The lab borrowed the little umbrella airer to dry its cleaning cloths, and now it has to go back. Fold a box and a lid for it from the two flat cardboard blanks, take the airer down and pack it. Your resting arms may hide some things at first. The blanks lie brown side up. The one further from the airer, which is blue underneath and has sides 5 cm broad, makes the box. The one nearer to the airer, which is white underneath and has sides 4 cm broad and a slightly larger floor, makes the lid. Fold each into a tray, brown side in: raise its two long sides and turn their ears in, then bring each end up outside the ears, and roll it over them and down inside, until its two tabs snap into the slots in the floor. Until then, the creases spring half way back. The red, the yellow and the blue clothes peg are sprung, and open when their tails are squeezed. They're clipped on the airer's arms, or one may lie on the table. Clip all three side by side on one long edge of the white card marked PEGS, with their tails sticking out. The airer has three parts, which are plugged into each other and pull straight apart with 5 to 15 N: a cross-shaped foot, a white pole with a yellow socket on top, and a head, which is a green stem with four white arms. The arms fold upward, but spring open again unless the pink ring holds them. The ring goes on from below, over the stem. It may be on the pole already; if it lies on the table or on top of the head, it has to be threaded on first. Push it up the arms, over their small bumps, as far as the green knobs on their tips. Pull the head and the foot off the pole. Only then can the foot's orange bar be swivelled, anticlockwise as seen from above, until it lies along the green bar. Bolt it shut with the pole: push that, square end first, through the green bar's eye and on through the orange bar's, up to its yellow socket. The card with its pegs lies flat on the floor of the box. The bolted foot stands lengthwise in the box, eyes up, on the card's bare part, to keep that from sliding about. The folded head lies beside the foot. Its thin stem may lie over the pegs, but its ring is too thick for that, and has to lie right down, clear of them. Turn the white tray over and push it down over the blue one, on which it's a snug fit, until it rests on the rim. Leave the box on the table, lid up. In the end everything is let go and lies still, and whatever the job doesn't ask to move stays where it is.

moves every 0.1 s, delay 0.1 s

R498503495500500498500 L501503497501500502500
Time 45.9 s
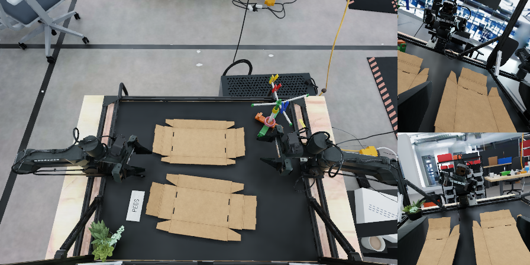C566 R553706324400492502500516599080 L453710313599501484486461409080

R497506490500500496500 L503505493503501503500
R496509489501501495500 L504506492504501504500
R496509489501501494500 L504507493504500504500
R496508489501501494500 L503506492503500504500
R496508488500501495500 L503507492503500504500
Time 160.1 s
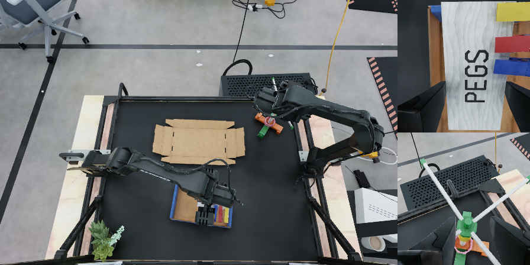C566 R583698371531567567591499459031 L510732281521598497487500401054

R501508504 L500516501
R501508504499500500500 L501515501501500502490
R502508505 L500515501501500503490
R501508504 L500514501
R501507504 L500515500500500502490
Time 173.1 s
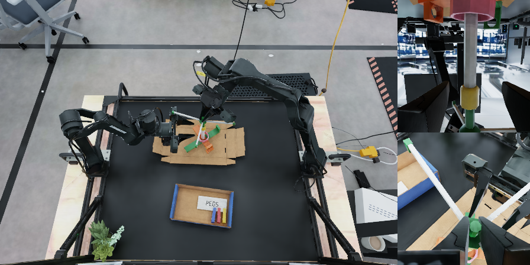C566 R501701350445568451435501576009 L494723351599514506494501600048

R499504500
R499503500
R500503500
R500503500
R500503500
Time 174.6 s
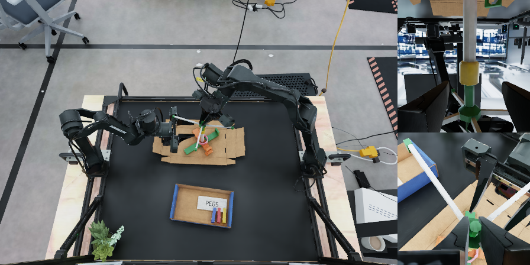C566 R501708350445568451435501576009 L494723351599514506494501600048

hold
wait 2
L506501500
L512500499
L515501499
L515501499
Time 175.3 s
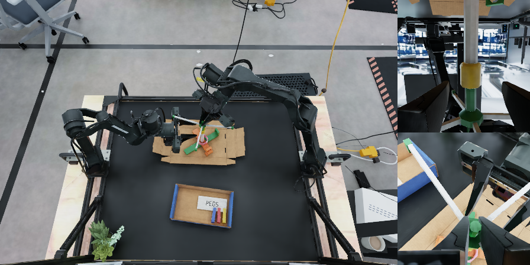C566 R501709350445568451435501576009 L497723351599514506494500600048

L515502499
L515502499
L509501500
L507501501
L508501501
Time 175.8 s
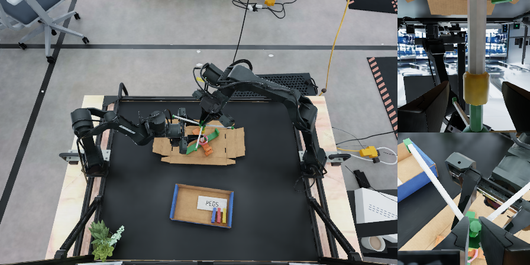C566 R501709350445568451435501576009 L504724351599515506494500600048

L506501500
L502500500
L500501500499500500460
L500500500499500500460
L500501499500500500465
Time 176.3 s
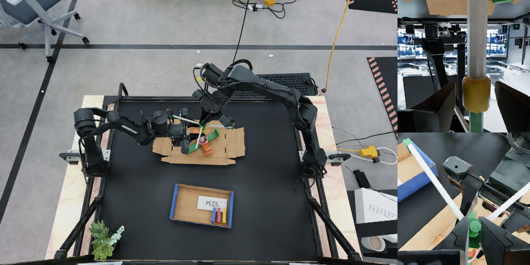C566 R501709350445568451435501576009 L505724351599515506494500600036

L500500500500500500478
L500500499500500500478
L500500500500500500478
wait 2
R500497500
R500495500
R500493500
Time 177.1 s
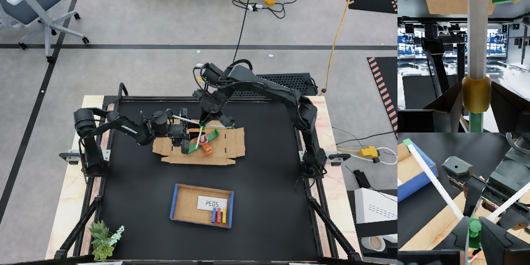C566 R501708350445568451435501576009 L505724351599514506494500600023

R499492500
R499493500
R500495500
R500492499
R500488499
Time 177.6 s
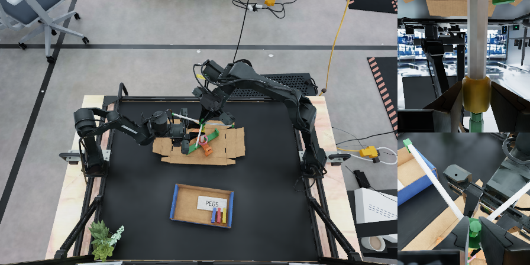C566 R501704350444568452435500576009 L505725351599515506494500600023

R500490500
R500496500
hold
hold
hold
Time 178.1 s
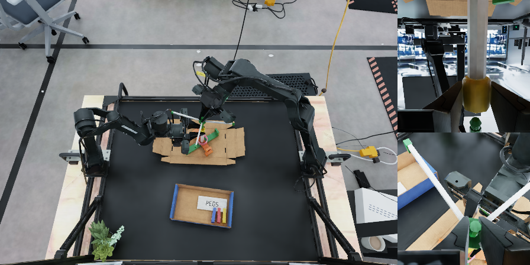C566 R501701350444568452435500576009 L505725351599515506494500600023

L500500500500500500514
L500500500500500500514
L500500500500500500512
hold
hold
hold
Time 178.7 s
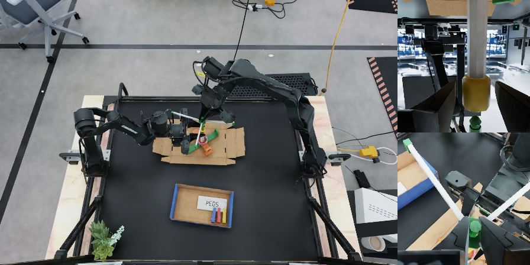C566 R501701350445568451435501576009 L505725351599515506494500600036

hold
L500494500500500499500
L500488500500500498500
L501484500500500497500
L501483500500500496500
L500484500500500497500
L500490500
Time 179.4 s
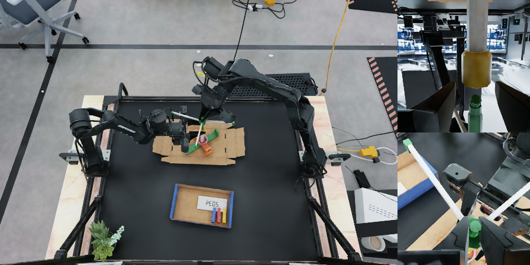C566 R501701350445568451435501576009 L505719351599511506494500600036

L501489500500500498500
L500487501500500497500
L500484500500501496500
L500484500501500497500
L501484500501500497500
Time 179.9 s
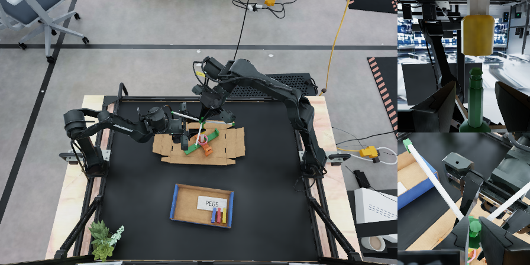C566 R501701350445568451435501576009 L505712351600506506494500600036

L500489500
L500496500
hold
L500499500500500500465
L501499499500500500464
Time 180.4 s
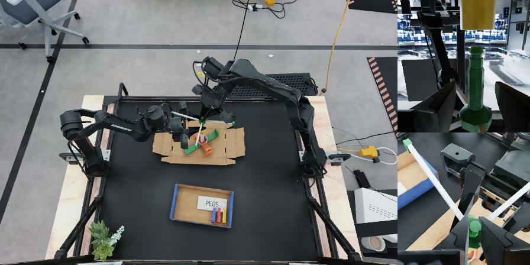C566 R501701350445568451435501576009 L506709351600504506494500600030

L501500500500500500478
L500500501500500500489
L500499500500500500489
L500499499500500500489
hold
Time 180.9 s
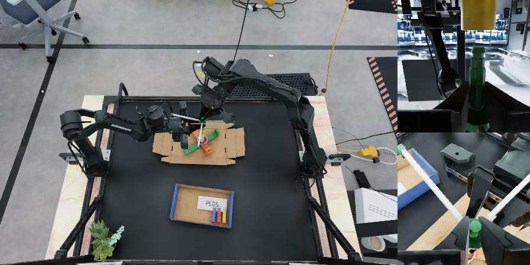C566 R501701350445568451434501576009 L506709351600504506494500600012

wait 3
R500500500500500500518
R500500500500500500518
R500500500500500500514
hold
hold
